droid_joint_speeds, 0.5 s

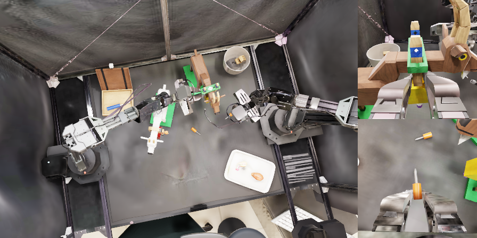R joints -32 -30 58 27 44 -75, 77 -233 124, -8 48 -88, 90 41 13, 13. L joints 22 18 16 -131 16 138, 178 -105 194, 10 -94 -34, -100 -10 -2, 13. Camera -89 61 1346, 15 -4 -99, -19 -98 1

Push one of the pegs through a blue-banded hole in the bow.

[-0.45, -0.18, -0.30, -0.02, 0.28, -0.06, 1.00, 0.00, 0.00, 0.00, 0.00, 0.00, 0.00, 1.00]
